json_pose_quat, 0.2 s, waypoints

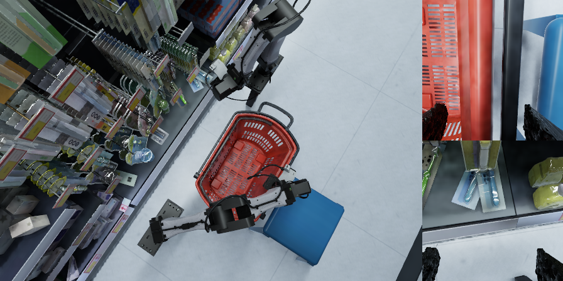R 160 -272 401, 58 -19 -79, -18 -98 10, 77. L -311 -9 346, 4 -24 -97, -100 -2 -4, 62. Camera -89 173 1488, 11 -16 -98, -84 -55 0
{"right": {"position": [0.160, -0.272, 0.401], "rotation": [0.079, 0.944, -0.070, 0.313], "gripper": 0.077}, "left": {"position": [-0.311, -0.009, 0.346], "rotation": [0.073, 0.708, -0.695, 0.100], "gripper": 0.062}}

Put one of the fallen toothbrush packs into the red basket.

{"right": {"position": [0.179, -0.221, 0.341], "rotation": [0.064, 0.913, -0.121, 0.385], "gripper": 0.060}, "left": {"position": [-0.316, -0.003, 0.340], "rotation": [0.071, 0.715, -0.690, 0.086], "gripper": 0.070}}
